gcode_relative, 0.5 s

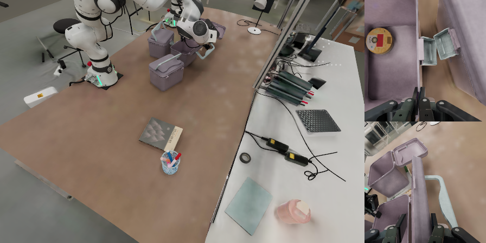R 518 -72 239, -14 77 -62, 88 -19 -44, 42. L 283 89 119, -3 -26 -96, -99 14 -1, 5. Camera 855 -1161 849, -21 55 -81, 89 45 8

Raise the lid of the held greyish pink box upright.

T1 G91 G1 X-67.8 Y8.5 Z18.4 A-3.7 B-15.7 C7.8 S41.6
T2 G91 G1 X0.0 Y0.0 Z0.0 A0.0 B0.0 C0.0 S0.0
